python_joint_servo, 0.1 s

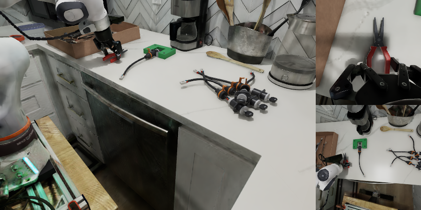R joints 114 62 -92 -135 84 122 134, 498 253 15, 31 16 -94, 36 -93 -4, 63. Camera 37 -607 392, 54 61 -58, 75 -67 -2
arm.servo_j([1.997, 1.077, -1.606, -2.351, 1.473, 2.130, 2.342])
arm.gripper.move(0.063)

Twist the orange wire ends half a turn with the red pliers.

arm.servo_j([2.004, 1.091, -1.612, -2.369, 1.484, 2.160, 2.310])
arm.gripper.move(0.084)
